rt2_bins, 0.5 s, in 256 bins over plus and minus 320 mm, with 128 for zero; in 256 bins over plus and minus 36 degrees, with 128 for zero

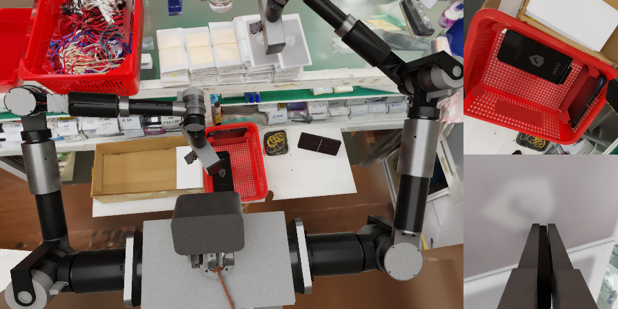R 638 -179 475, 43 -5 -90, 90 9 42, 0. L 322 37 291, 7 1 -100, 88 47 7, 82. Camera -33 -34 1250, 36 -2 -93, -7 -100 -1

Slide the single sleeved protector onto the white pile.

0 129 138 127 128 128 128 255 128 128 128 128 128 128 0
